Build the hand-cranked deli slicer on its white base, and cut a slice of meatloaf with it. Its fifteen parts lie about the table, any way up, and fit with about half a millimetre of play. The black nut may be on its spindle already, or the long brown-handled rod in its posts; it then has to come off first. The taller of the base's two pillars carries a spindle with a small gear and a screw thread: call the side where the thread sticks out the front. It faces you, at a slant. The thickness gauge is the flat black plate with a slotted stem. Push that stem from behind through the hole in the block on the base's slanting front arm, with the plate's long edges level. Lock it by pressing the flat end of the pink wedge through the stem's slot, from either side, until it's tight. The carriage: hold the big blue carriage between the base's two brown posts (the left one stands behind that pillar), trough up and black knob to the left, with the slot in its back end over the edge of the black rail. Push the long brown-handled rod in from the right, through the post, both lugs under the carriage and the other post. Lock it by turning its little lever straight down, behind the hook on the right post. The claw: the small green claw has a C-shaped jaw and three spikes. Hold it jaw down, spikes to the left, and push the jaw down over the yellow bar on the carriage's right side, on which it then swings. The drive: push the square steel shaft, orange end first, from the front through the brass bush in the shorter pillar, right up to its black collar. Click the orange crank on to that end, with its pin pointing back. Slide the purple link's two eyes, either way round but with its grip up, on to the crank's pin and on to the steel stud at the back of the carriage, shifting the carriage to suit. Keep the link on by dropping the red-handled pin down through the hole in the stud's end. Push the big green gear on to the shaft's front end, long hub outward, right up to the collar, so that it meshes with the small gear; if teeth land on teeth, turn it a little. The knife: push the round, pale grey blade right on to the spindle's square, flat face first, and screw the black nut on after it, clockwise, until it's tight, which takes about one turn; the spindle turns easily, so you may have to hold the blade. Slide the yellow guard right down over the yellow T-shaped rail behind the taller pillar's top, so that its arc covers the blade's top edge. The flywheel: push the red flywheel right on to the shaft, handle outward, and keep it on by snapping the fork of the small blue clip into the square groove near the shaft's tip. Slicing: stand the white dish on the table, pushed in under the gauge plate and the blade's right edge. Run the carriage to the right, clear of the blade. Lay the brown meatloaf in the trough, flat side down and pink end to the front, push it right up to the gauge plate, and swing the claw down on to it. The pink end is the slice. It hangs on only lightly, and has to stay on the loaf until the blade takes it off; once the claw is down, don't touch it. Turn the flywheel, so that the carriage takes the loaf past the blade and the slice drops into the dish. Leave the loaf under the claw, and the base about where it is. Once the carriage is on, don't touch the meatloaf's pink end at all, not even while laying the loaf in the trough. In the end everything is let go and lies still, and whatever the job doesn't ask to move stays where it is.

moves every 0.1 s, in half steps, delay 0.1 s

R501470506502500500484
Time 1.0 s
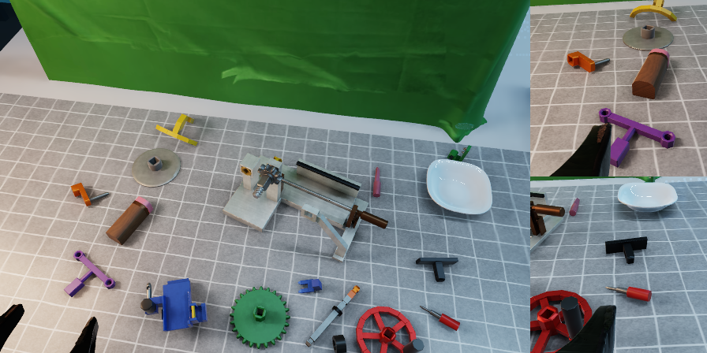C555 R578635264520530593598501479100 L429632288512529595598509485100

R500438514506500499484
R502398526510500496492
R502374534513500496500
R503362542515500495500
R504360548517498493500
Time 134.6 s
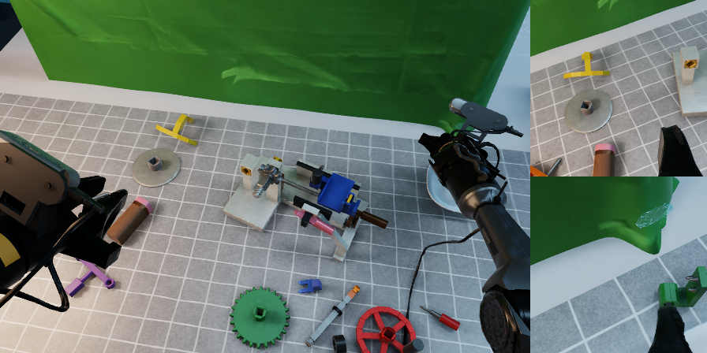C555 R600647374548563562579500439030 L454594313532552579588515454027

R519478505506502499500 L461568460487480482500
R519482505506502499500 L474544476490488492500
R519482505 L481526487494492499500
R519482505 L487516494497496505500
R519482505 L485512495497496507500
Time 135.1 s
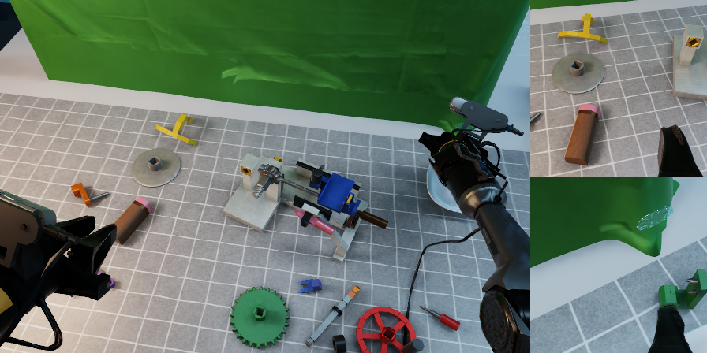C555 R600646374548562562579500439030 L450603307532552579593499464027

R519484503 L485514495497498509500
R519484503 L487514494496500511500
R517486503 L487514496496500511500
R513486504 L487514496496500511500
R511486504 L487514496496500511500
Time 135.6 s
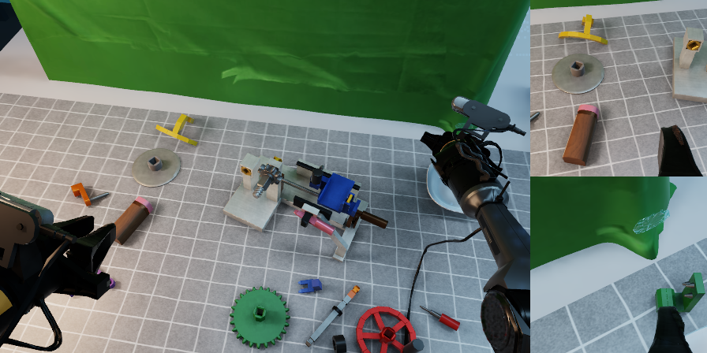C555 R601646374548562562579500439030 L450602307531552580593499464027

R511486504 L487514494496500511500
R513486504 L487514494496498511500
R511488504 L487514494495498509500
R511490502 L485514496495498509500
R509490503 L485514496496500511500
R507490503 L485514496496500511500
R507492503 L487514494496500511500
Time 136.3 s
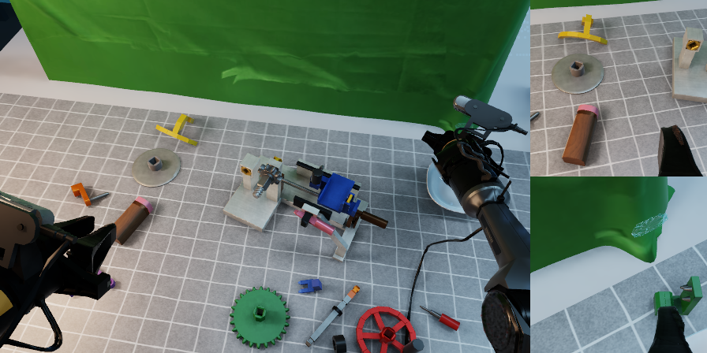C555 R602645374548562562579500439030 L450602307532552580593499464027

R507490503 L487514494496500511500
R507490503 L487514496495498509500
R507490503 L485514496496498511500
R507490503 L485514496496498511500
R507490503 L485514495496500511500
R507492503 L487514494496500511500
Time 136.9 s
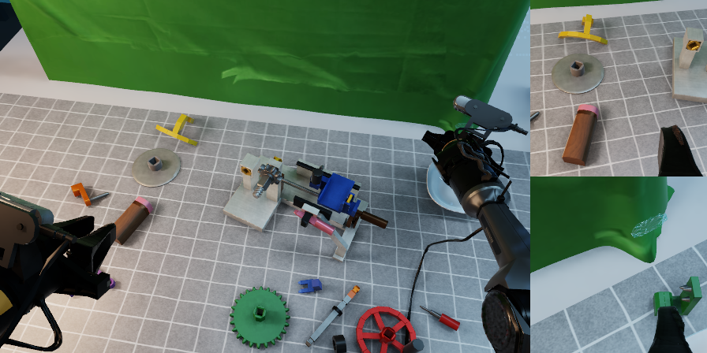C555 R602645374549562562579500438030 L450602307531552580593498464027

R505492503 L487514496496500511500
R501494504 L487514496496500511500
R499494504 L485514496496498511500
R499494504 L485514495496498511500
R498494502 L485514495496498511500
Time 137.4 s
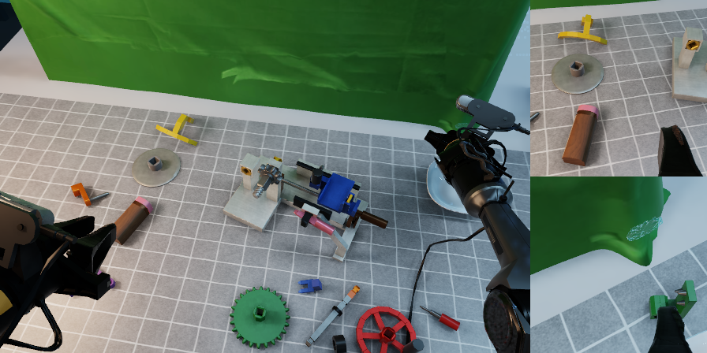C555 R603645374549561562579500438030 L450602307532552580593498464027

R506508513504498499500 L485514496496500511500
R522532531508496497500 L487514496496500511500
R529544538508494497500 L487514496496500511500
R523540526504496499500 L487514494495500509500
R510522512 L485514495496498511500
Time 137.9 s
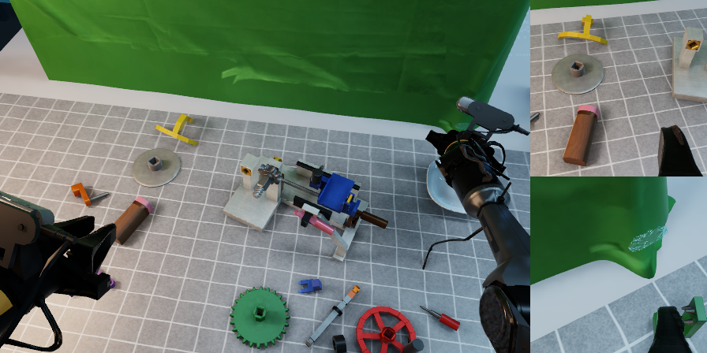C555 R607650378549559564579501439030 L450602307532552580593499464027

R501504506 L487514496496500511500
R495496507 L485514496495498509500
R495498505 L485514496496500511500
R495498505 L487514494496500511500
R494502503 L487514494496500511500
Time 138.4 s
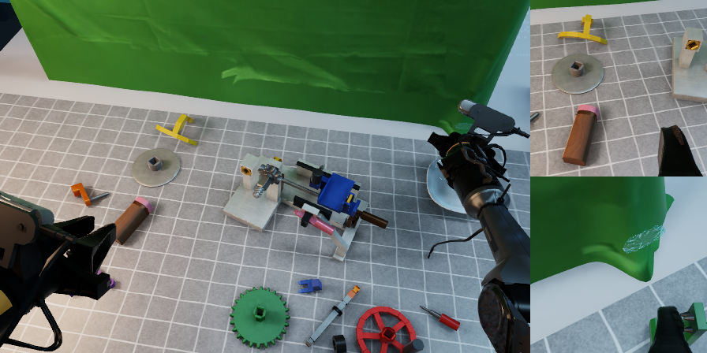C555 R607651379549559564579501439030 L450602307532552579593499464027

R494502503 L487514494495498509500
R494502503 L485514496496498511500
R494502503 L485514496496498511500
R494502503 L487514496496500511500
R494502503 L487514496496500511500
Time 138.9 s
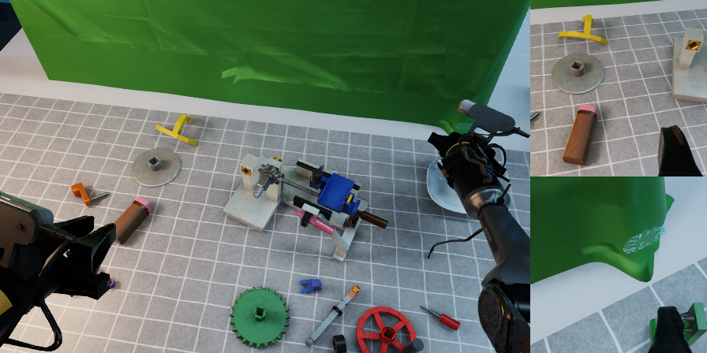C555 R607650379549559564579501439030 L450602307531552580593498464027

R494502503 L487514494496500511500
R494502503 L487514494496500511500
R496502503 L487514494496500511500
L485514496496500511500
L485514496496500511500
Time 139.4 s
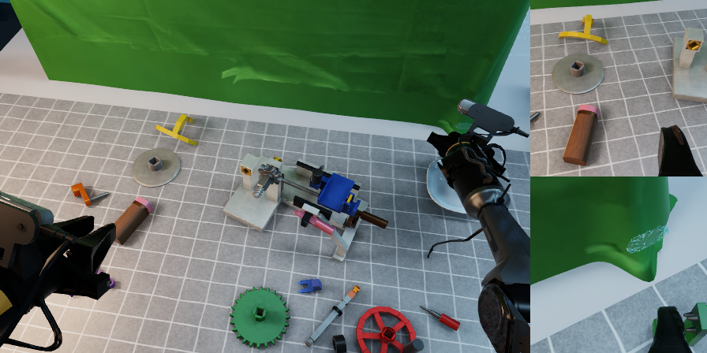C555 R607650379548559565580501440030 L450602307532552580593499464027

L487514494495500509500
L487514494495498509500
L487514496495498509500
L485514496496498511500
L487514496496500511500
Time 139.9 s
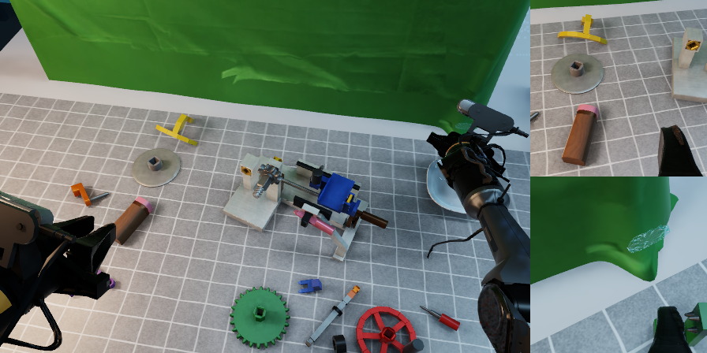C555 R607651379548559565580501440030 L450602307532552580593498464027

L487514494496500511500
L487514494496500511500
L487514496496500511500
L487514496496500511500
R503506504 L487514494496500511500
R508518513 L487514494496498511500
R511522516 L487514496496498511500
R512518510 L487514496496498511500
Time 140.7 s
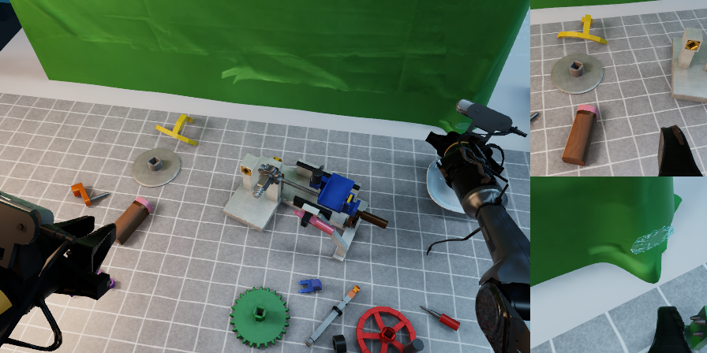C555 R607653381548558566580502440030 L450602307532552580593498464027

R511510502 L485514496496500511500
R510502498 L485514495496500511500
R508498497 L485514495496500511500
R508500497 L487514496496500511500
R508500497 L487514496495498509500
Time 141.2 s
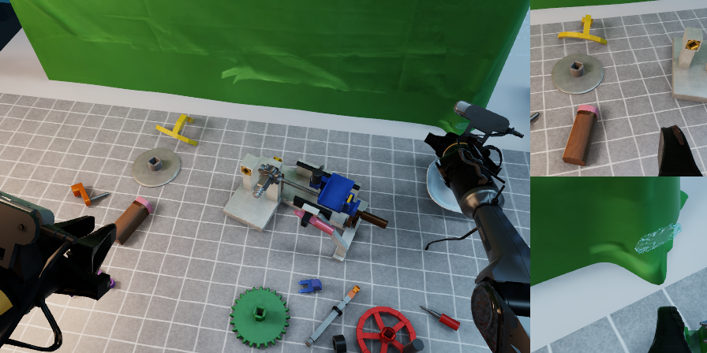C555 R607654382547559566580502441030 L450602307532552580593499464027

R508500497 L487514494495498509500
R508500497 L485514496496498511500
R507500495 L485514496496500511500
R507502495 L485514496496500511500
R507502495 L487514494496500511500
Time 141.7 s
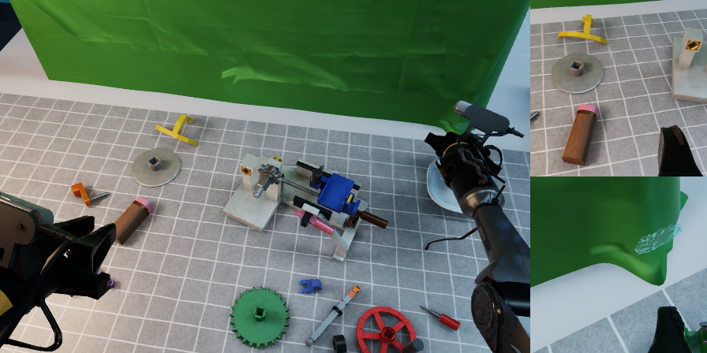C555 R607654382547558566580502441030 L450602307532552580593498464027

R505502495 L487514494496500511500
R505502495 L487514494496500511500
R505502495 L485514496496498511500
R505502495 L485514496496498511500
R505502495 L487514496496498511500
R505502495 L487514494496500511500
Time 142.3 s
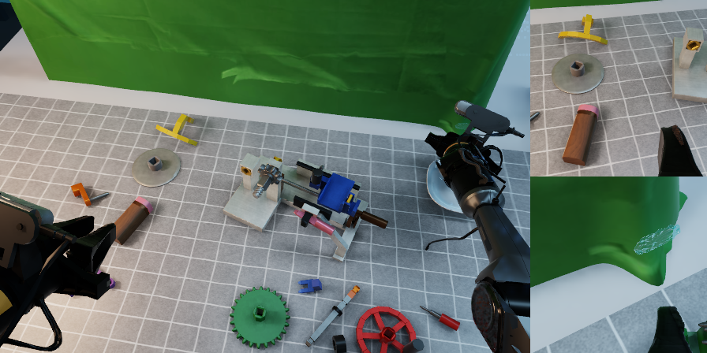C555 R608654382548558566580502440030 L450602307531552580593498464027

R505502495 L487514494496500511500
R504502497 L485514496496500511500
R504502497 L487514496496500511500
R504502497 L487514496496500511500
R504502497 L487514494495498509500
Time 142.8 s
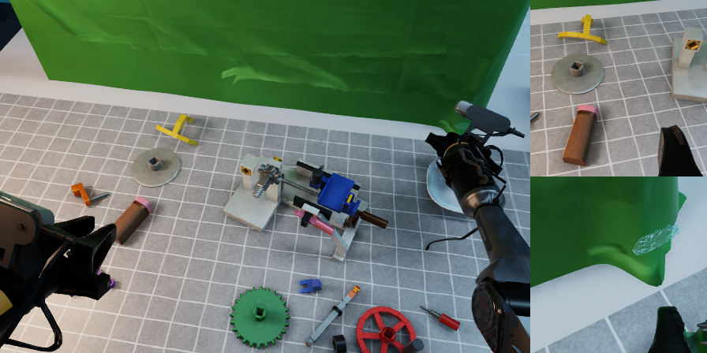C555 R608654382548558566580502440030 L450602307532552580593499464027

R504502497 L485514495495498509500
R504500497 L485514496496498511500
L485514496496500511500
L485514496496500511500
L485514495496500511500
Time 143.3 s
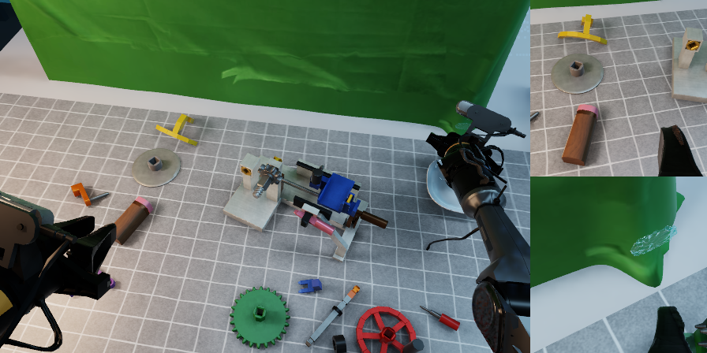C555 R608654382548558566580502440030 L450602307532552580593499464027

L487514494496500511500
L487514494496498511500
R500502498500500498471 L487514496495498509500
R500500498500500500471 L485514496495498509500
R500500498500500500485 L485514496496500511500
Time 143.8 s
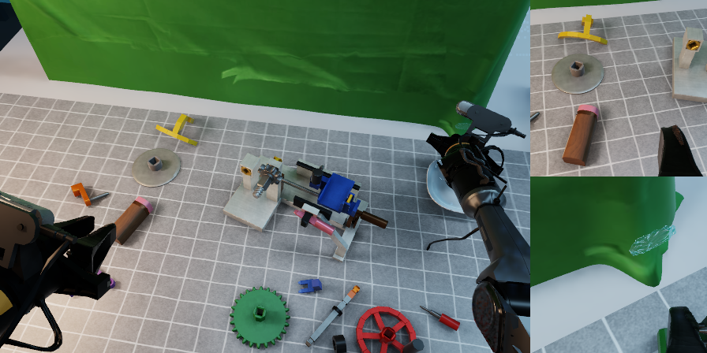C555 R608654381548558565580501440012 L450602307531552580593499464027

R498500498500500500490 L487514496496500511500
R498502498500500500490 L487514494496500511500
R498502498500500500490 L487514494495498509500
L485514496496498511500
L485514496496498511500
